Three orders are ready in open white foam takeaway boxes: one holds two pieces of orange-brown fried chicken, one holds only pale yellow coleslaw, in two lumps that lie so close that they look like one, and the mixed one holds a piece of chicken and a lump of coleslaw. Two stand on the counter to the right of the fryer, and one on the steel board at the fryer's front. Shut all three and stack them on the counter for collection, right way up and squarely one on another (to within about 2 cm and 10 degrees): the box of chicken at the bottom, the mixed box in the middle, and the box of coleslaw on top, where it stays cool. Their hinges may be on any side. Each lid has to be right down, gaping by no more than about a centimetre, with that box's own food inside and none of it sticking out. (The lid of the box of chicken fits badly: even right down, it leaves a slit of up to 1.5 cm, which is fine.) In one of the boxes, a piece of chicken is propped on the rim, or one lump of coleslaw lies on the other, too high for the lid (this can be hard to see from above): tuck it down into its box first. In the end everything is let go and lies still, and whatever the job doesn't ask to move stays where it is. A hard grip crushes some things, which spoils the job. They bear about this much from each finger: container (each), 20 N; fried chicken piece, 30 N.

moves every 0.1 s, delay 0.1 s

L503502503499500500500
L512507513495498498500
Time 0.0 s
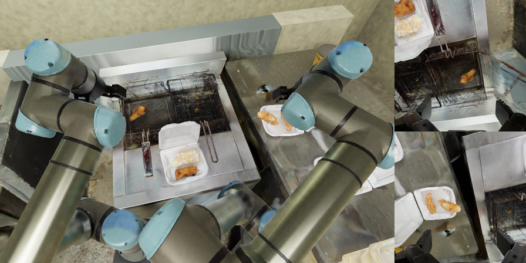C555 R576645381500589546400499503088 L423642383501588547400500503087

L526516527489496497500
L539526540484493495500
L550537547480492496500
L556547551478490496500
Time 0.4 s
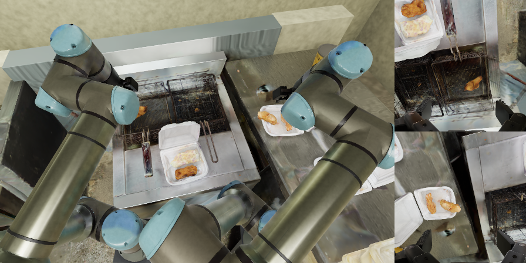C555 R576645381500589546400499503088 L432649393503594535400504497087

L560556551476488497500
L560563547477487498500
L557565540478487500500
L549561532481489501500
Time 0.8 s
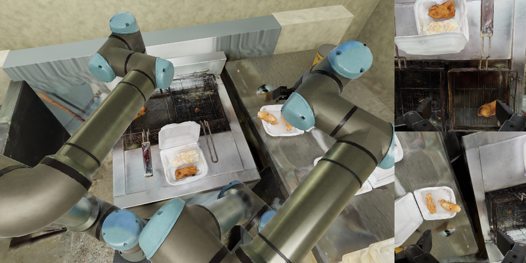C555 R576645381500589546400499503088 L452669412504600507402505480087

L538550523485491502500
L524533514491495501500
L511515506496498501500
L503503502
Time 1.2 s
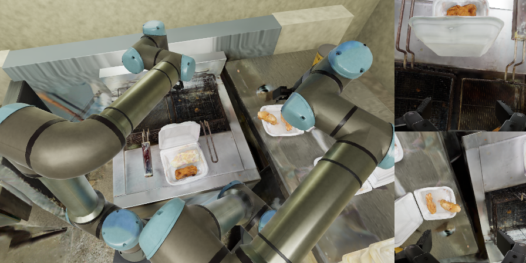C555 R576645381500589546400499503088 L464685420503600491404500471087

hold
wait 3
R504499501499501500500
R517498504498505502500
R537496508496511504500
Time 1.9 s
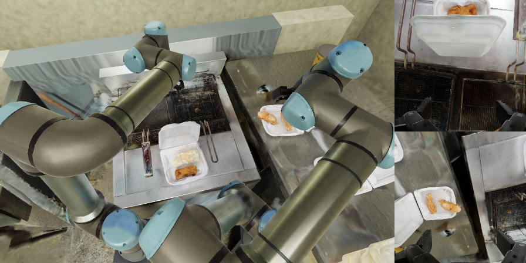C555 R577645381500589545400498504088 L465686420503599490405500470087

R559496512494517507500
R577498514491521508500
R594503513490525509500
R608509509489528510500
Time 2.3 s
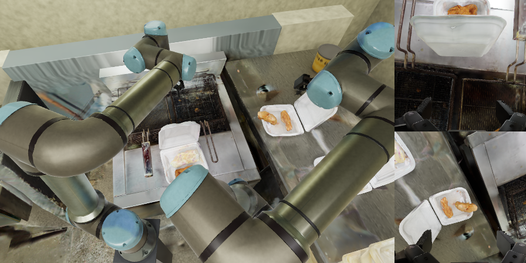C555 R598644386502593537404492525088 L465686420503599490405500470087

R620517503488531511500
R628526497487533511500
R632536489487534511500
R631545479487533510500
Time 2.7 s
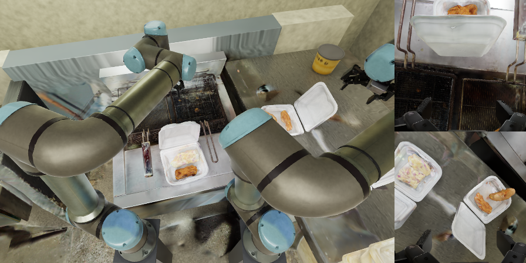C555 R641650389502598522422488561088 L465686420503599490405500470087

R626553470488532510500
R616558464488530509500
R603560461489527508500
R587558460490524507500
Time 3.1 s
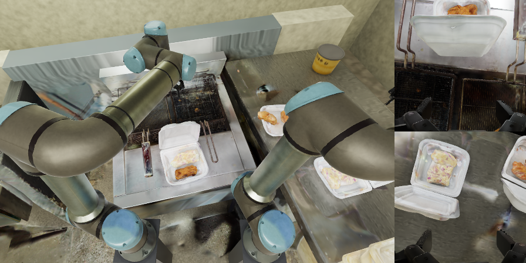C555 R685669380496600507453492588088 L465686420503599490405500470087

R569552462492520506500
R550541469494515505500
R530527480496509503500
R513513491498504501500
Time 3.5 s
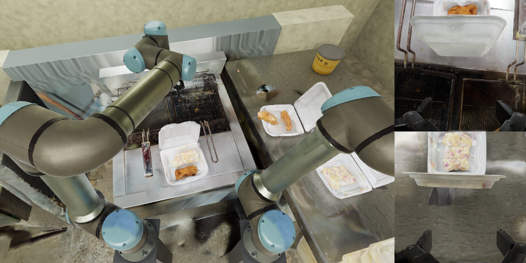C555 R709686369490600498475499597088 L465686420503599490405500470087

R504504498
hold
hold
hold
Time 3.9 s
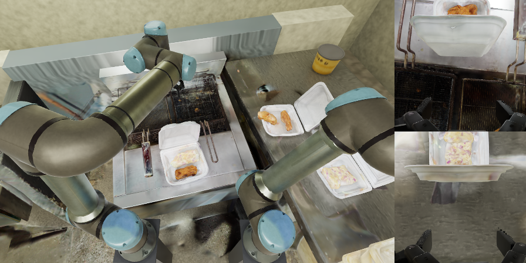C555 R711687368490599497477500597088 L465686420503599490405500470087

hold
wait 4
R496505500500499500481 L500505500500500500481
R493510500500499500481 L500511500500500500481
R490514500500498500482 L500515500500500500482
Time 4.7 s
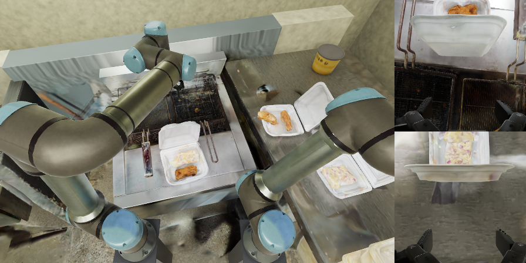C555 R711689368490599497477500597078 L465687420503599490405500470078

R491510501 L500516499
R493507501 L500511499
R493507501 L500511499
R492508500 L499512500
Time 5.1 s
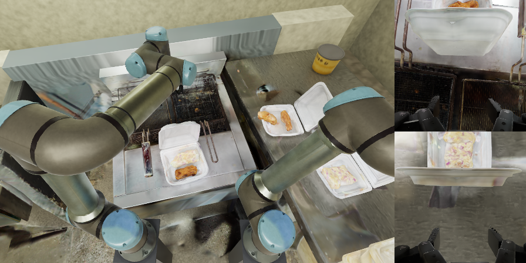C555 R708694368489599497475500597069 L465691420503599490405500470068

R490511500501499500500 L499515500
R491510501 L499515500
R493506501 L499511499
R491504499500499498500 L501510494
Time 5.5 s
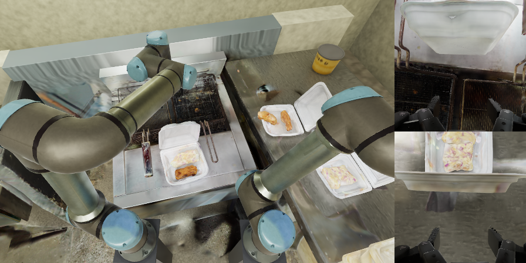C555 R705699368489599497475500597069 L465696420503599490405500470068

R488503498 L502508489
R485504497 L503508485501500500500
R485504497501500498500 L503507485502500500500
R485504497 L503508485503500501500
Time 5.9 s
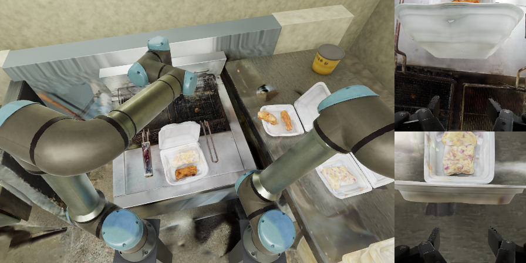C555 R701701367490599497474500597069 L466699417503600491405500470068

R485504497501500497500 L504508486
R487502497 L503507488
R486500497 L503504487501500500500
R485497497500500498500 L503501485
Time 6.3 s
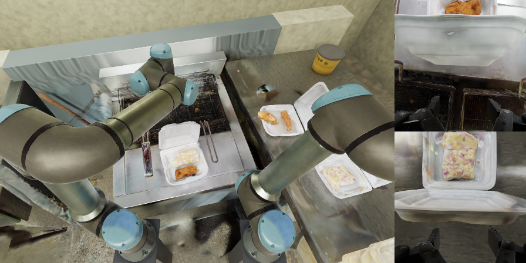C555 R696703365492600498474500597069 L468701412502600493405499470068

R484497497 L504499483502500500500
R484496497 L504500484
R484496497501500498500 L504500483502500500500
R483496496 L504500483
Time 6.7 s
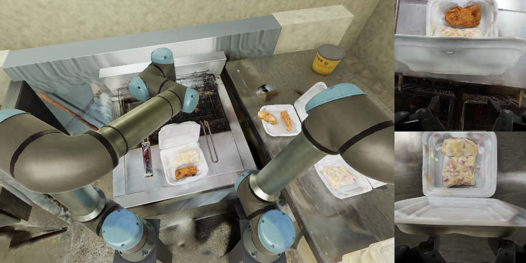C555 R691703364494600498474500597069 L469702407502600494405500470068

R483497496 L504500483502500501500
R485497496501500498500 L503500485
R485497497 L503501485
R484497497 L503501484501500500500
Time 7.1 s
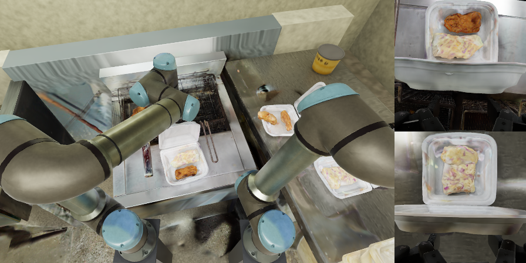C555 R685703362496600499474500597069 L471702401501600496404499470068

R483498497500500498500 L504502483
R483498497 L504502483502500500500
R483498496 L504502484
R484498496501500498500 L504502484502500500500
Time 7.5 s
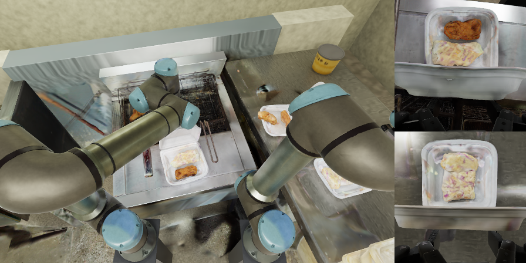C555 R679703361497600499474500597069 L473702395500600498404500470068

R483499496 L504501484
R485498497 L504501484502500501500
R485500497 L503503484
R485501497 L503505485
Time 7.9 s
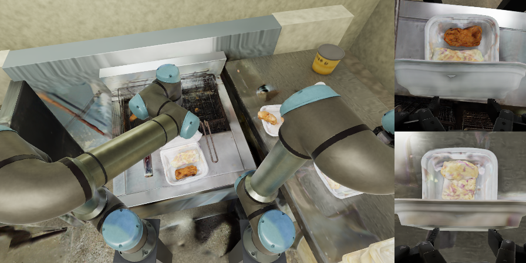C555 R674703359499600500474500597069 L475703390500600499404500470068

R483502497 L503506485
R484502497 L504505484
R484502497 L504505484
R484503497 L504505484
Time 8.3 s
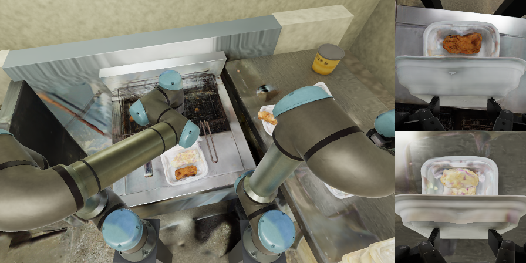C555 R669705358499600500474500597069 L476704385499600500404499470068

R483502497 L504506485
R486502497 L503505486
R487503497 L502507487
R487505497 L502508487
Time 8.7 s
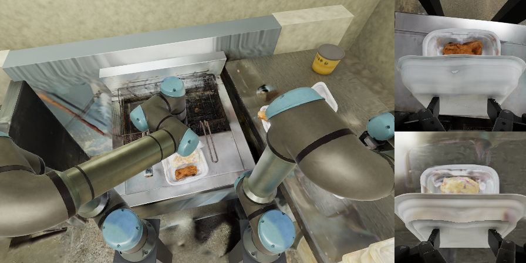C555 R663706356499600500474500597069 L478706380499600500404499470068

R486507497 L503510487
R486507497 L503510487
R486507498 L503510487
R486507498 L502510486
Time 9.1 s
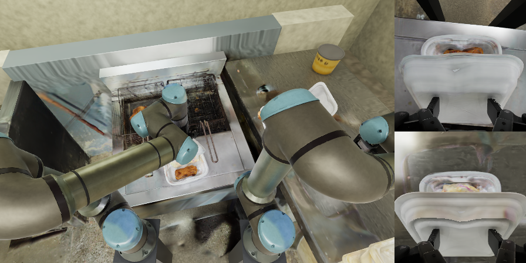C555 R659709355499600500474500597069 L479710375499600500404499470068

R486507498 L503510486
R489505498 L502508489
R491507498 L502510492
R492510498 L501512493
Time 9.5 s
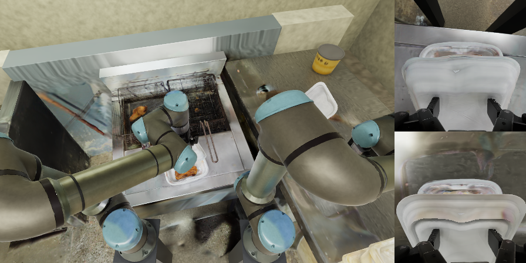C555 R654712354499600500474500597069 L480713371499600500404499470068

R491513498 L501515492
R491512498 L501515492
R492511499 L501515492
R492511499 L501514493
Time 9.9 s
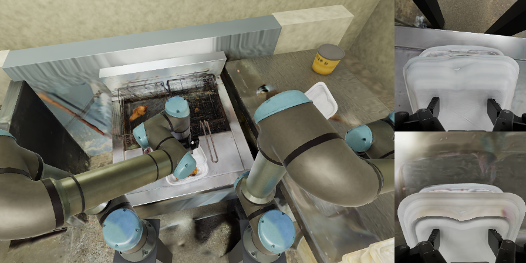C555 R651717353499600500474500597069 L481717368500600500404500470068

R493510499 L500512493
R493509499 L500511494
R495506499 L500508496
R496506500 L500506497
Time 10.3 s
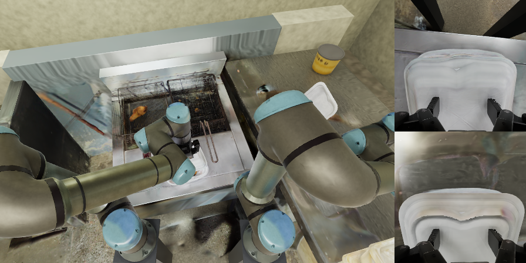C555 R649721352499600500474500597069 L482722366499600500404499470068

R498506500 L500505498
R498507500 L500505497
R497507499 L500504498
R497507499 L499503497
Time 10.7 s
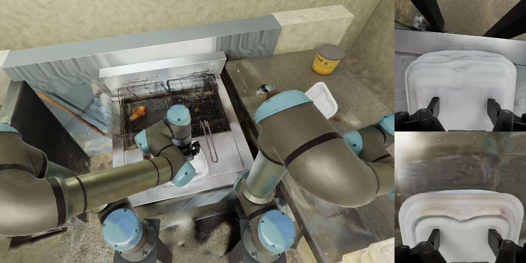C555 R648723352499600500474500597069 L482723365499600500404500470068

R497506500 L499503498
R498506500 L500503498
R498505500 L500503498
R498505500 L500503498
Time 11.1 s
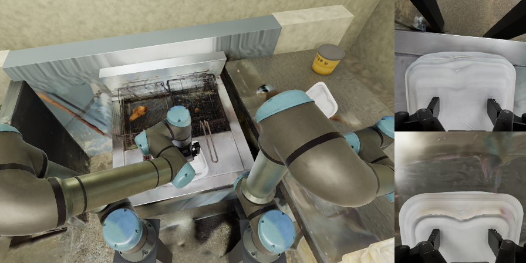C555 R647725352499600500474500597069 L482724365499600500404500470068

R498504500 L499503498
R498504500 L499502499
R498504500 L499502499
R499503500 L499502499
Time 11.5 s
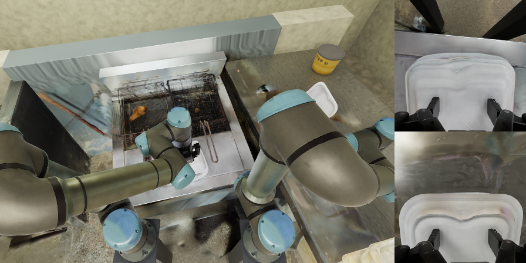C555 R647726352499600500474500597069 L482725364499600500404499470068

R499503500 L500502499
R499503500 L500502499
R498503500 L500501499
R498503500 L500502499
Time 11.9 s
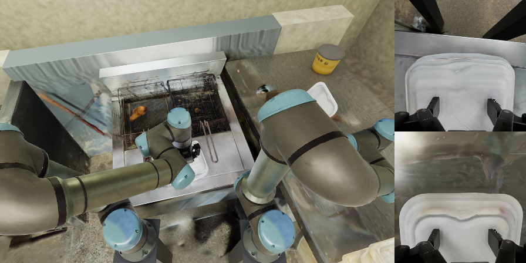C555 R647727352499600500474500597069 L482725364499600500404499470068

R498503500 L500502499
R499503500
R499503500 L500501499
R499503500 L500502499
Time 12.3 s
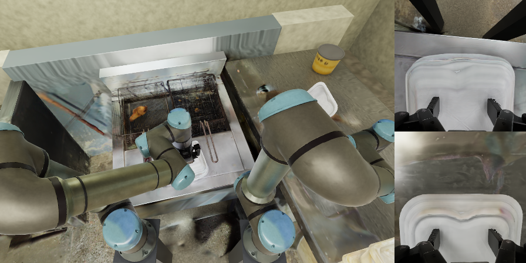C555 R647728352499600500474500597069 L482726364499600500404499470068

R498503500 L500502499
R498502500
hold
hold
